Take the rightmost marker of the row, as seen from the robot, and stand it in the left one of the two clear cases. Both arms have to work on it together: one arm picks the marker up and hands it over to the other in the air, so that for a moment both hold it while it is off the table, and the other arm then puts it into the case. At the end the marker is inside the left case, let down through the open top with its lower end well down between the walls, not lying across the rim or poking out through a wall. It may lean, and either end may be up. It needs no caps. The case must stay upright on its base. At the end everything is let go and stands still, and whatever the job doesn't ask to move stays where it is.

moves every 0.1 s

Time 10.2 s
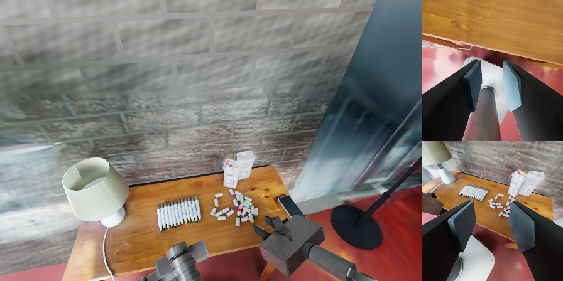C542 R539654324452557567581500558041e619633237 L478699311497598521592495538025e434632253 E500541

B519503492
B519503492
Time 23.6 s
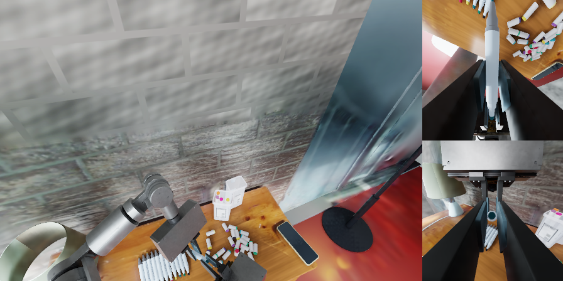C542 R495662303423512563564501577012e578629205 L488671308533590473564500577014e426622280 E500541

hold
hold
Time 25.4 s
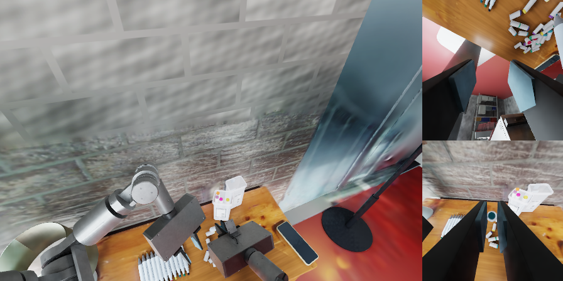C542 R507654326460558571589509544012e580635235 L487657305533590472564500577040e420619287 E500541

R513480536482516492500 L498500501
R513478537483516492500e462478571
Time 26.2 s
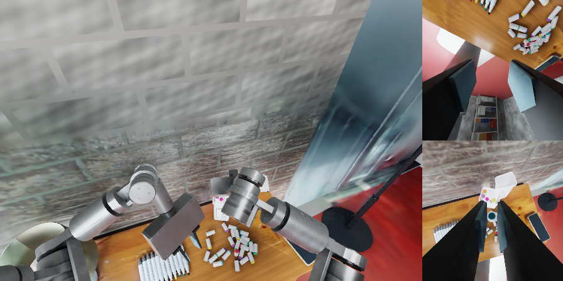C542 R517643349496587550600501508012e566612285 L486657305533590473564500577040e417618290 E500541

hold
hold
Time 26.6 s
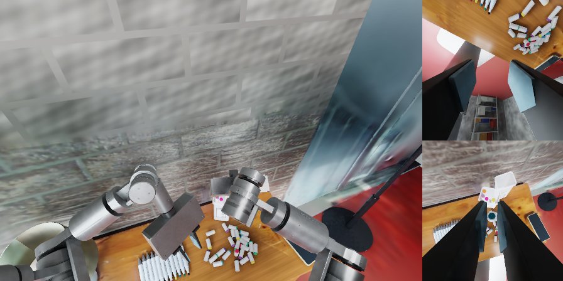C542 R517643349496587549600500508012e566612285 L486657305533590473564500577040e417617290 E500541

hold
hold
R499500510
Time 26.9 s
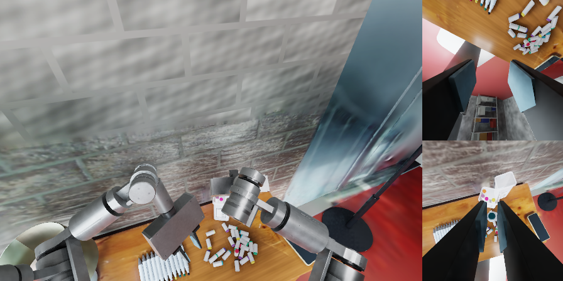C542 R517643349496587549600500508012e566612285 L486657305533590473564500577040e417617290 E500541

R499501519
R499501532
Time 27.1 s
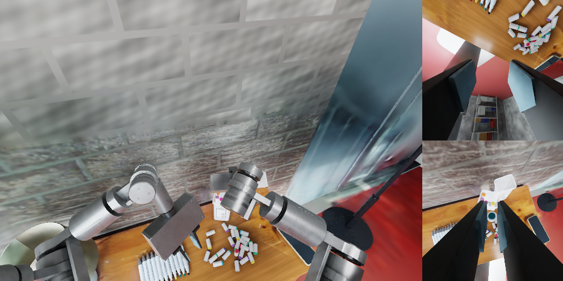C542 R517644355496587549600500508012e567609288 L486657305533590473564500577040e417617290 E500541

R498501544501500499500e505471529
R499504542e505471527
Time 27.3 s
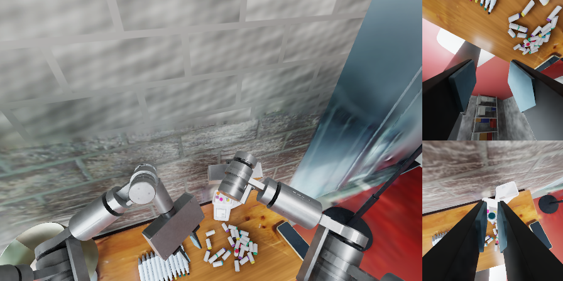C542 R515645364496587549600500508012e567603293 L486657305533590473564500577040e417617290 E500541

R500504538
R500516522
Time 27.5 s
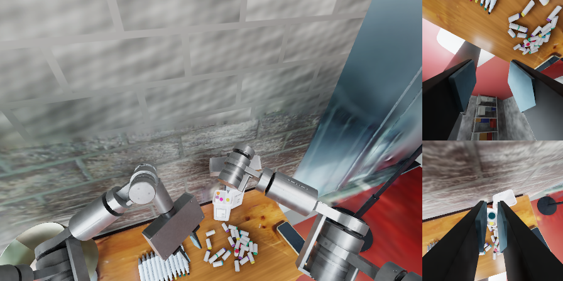C542 R516647371497586550600500507012e566600296 L486657305533590473564500577040e417617290 E500541

R500523507
R500529500e505506498
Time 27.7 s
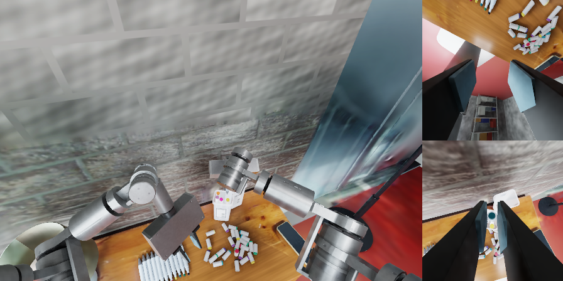C542 R515652372496586550600500508012e566600295 L486657305533590473564500577040e417617290 E500541

R501533499e506505498
R502536500
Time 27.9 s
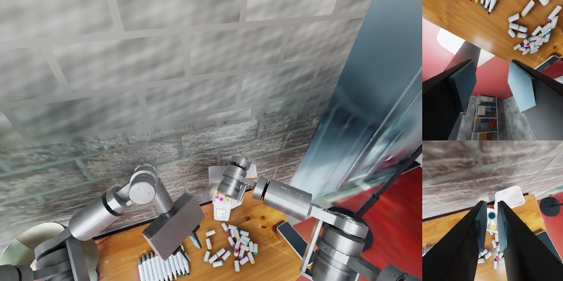C542 R516660372496586550600500508012e566601295 L486657305533590473564500577040e417617290 E500541

R501538500
R500538499
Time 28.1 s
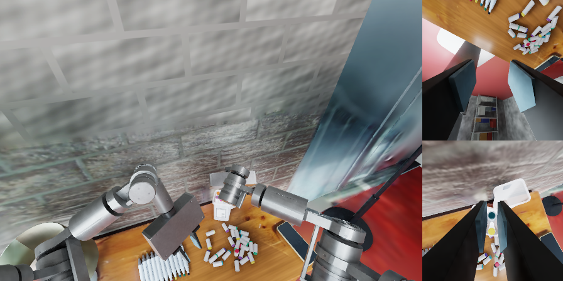C542 R516668373497586550600500507012e565602293 L486657305533590473564500577040e417617290 E500541

R500537499
R501530499e494498498
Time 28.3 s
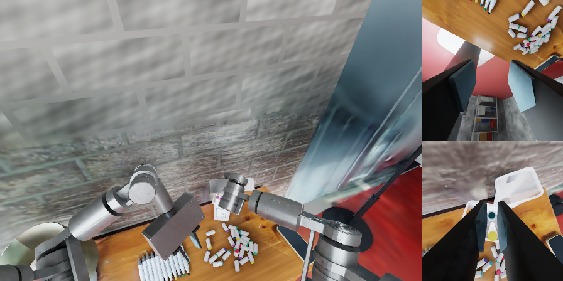C542 R516677372496587550600500507012e562602292 L486657305533590473564500577040e417617290 E500541

R502522500
R501515500
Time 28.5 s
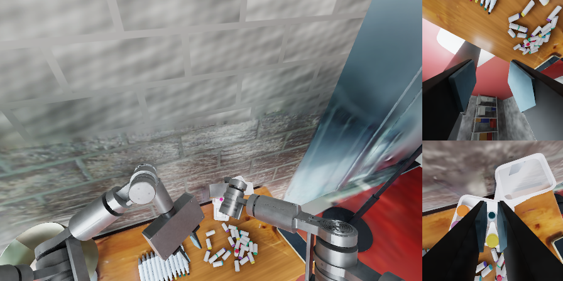C542 R516681372496587550600500507012e561601291 L486657305533590473564500577040e417617290 E500541

R502507502
R501503501
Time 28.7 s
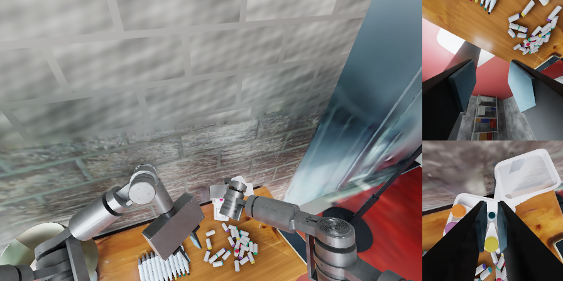C542 R516683372497587550600500507012e560600291 L486657305533590473564500577040e417617290 E500541

hold
hold
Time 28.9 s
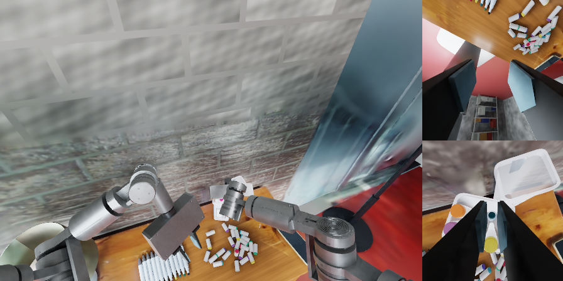C542 R516683372497587550600499508012e559600291 L486657305533590473564500577040e417617290 E500541

hold
R500499500501500501514
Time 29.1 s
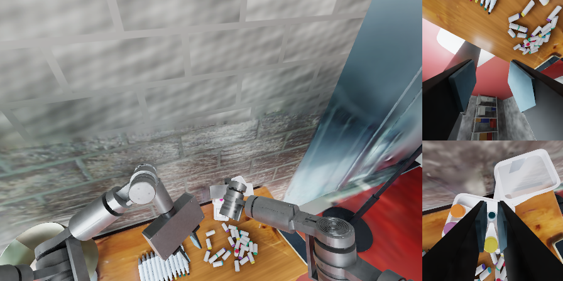C542 R516682372496586550600500508015e560600292 L486657305533590473564500577040e417617290 E500541

R500500500500500501511
Re497499499
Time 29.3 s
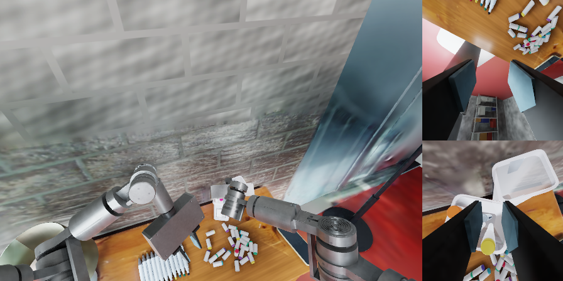C542 R517683372497586550600500507023e561600292 L486657305533590473564500577040e417617290 E500541

hold
hold
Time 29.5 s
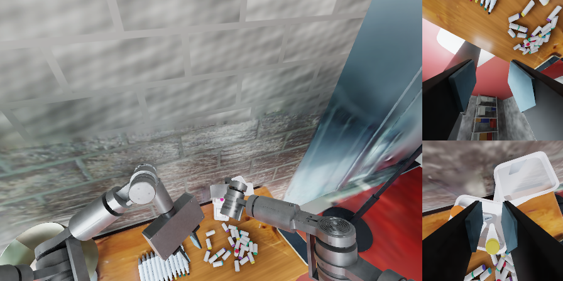C542 R516682372496586550600500508023e560600292 L486657305533590473564500577040e417617290 E500541

hold
R500493500
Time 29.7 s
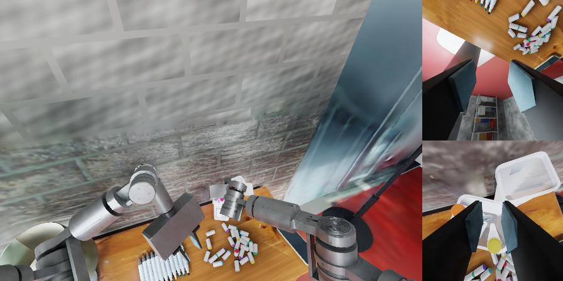C542 R516682372496586550600500508023e561600292 L486657305533590473564500577040e417617290 E500541

R500487499
R500480496
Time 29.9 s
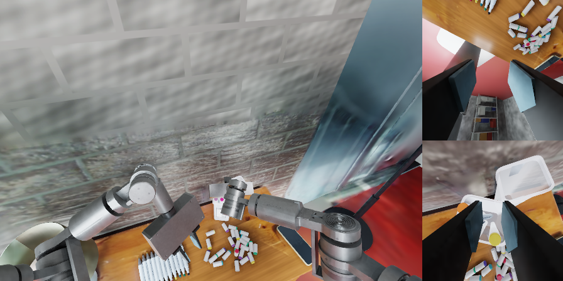C542 R516679371496587550600500508023e565600294 L486657305533590473564500577040e417617290 E500541

R501474493
R502472485
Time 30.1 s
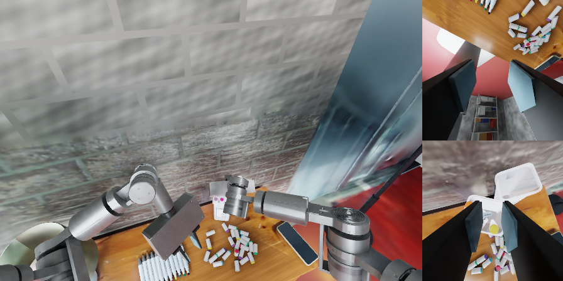C542 R516673368496587550600500508023e570600297 L486657305533590473564500577040e417617290 E500541

R502471476
R502473471
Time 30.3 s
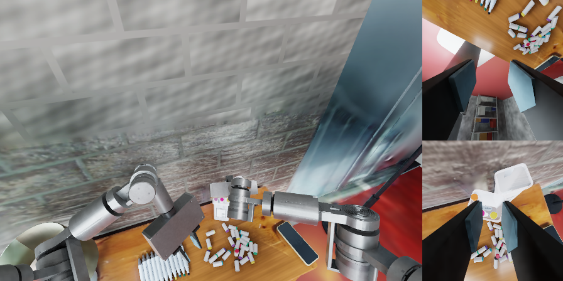C542 R517667362497587550600500508023e576600299 L486657305533590473564500577040e417617290 E500541

R502473470
R502480477
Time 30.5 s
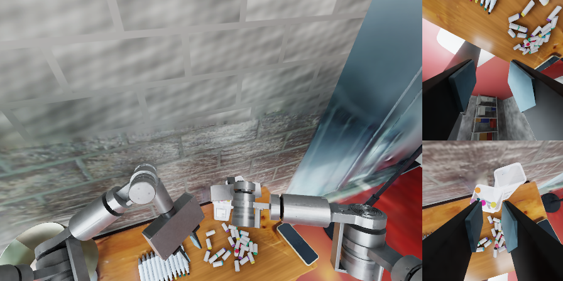C542 R517662356496587550600500508023e579600300 L486657305533590473564500577040e417617290 E500541

R501486484
R500492492
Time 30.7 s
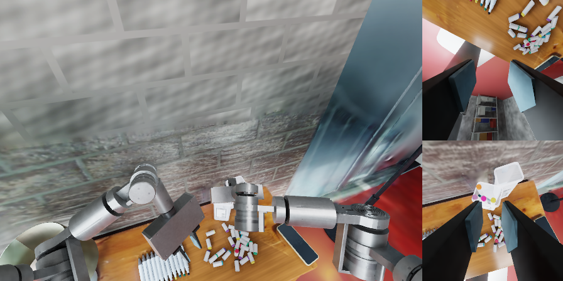C542 R517659353496587550600500508023e581601300 L486657305533590473564500577040e417617290 E500541

R499498499
hold
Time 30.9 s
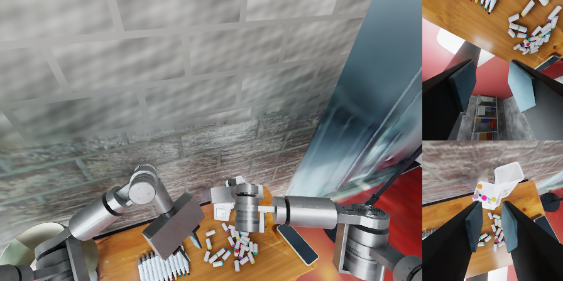C542 R517659353496587550600500508023e581601300 L486657305533590473564500577040e417617290 E500541

hold
hold
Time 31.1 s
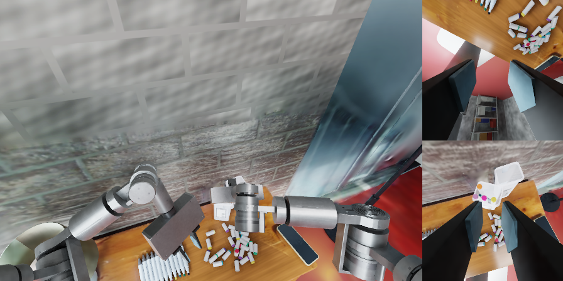C542 R517659353496587550600500508023e581601300 L486657305533590473564500577040e417617290 E500541

hold
hold
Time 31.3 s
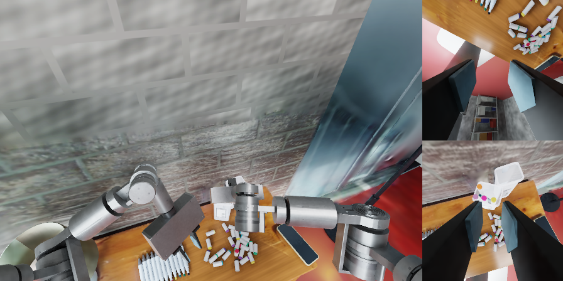C542 R517659353496587550600500508023e581601300 L486657305533590473564500577040e417617290 E500541

hold
hold
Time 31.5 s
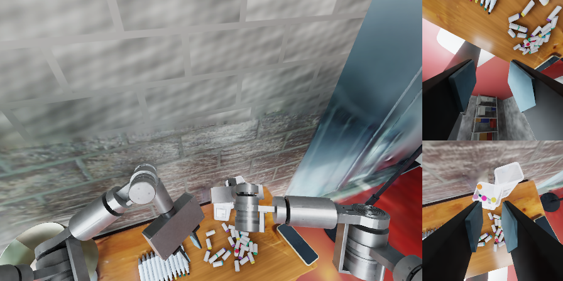C542 R517659353496587550600500508023e581601300 L486657305533590473564500577040e417617290 E500541

hold
hold
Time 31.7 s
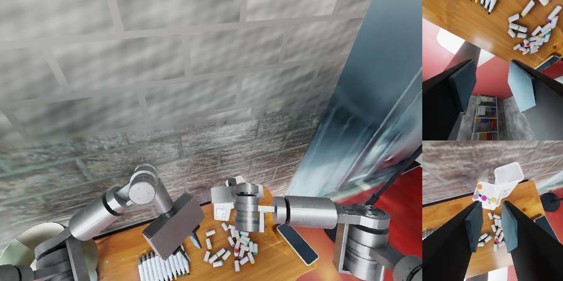C542 R517659353496587550600500508023e581601300 L486657305533590473564500577040e417617290 E500541

hold
hold
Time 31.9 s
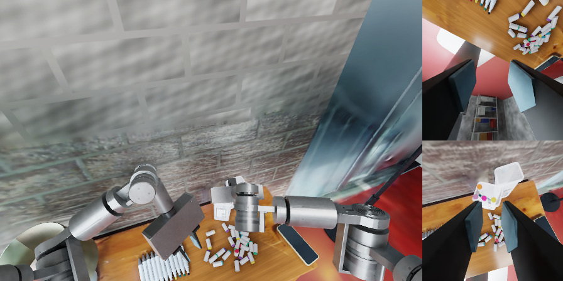C542 R517659353496587550600500508023e581601300 L486657305533590473564500577040e417617290 E500541

done
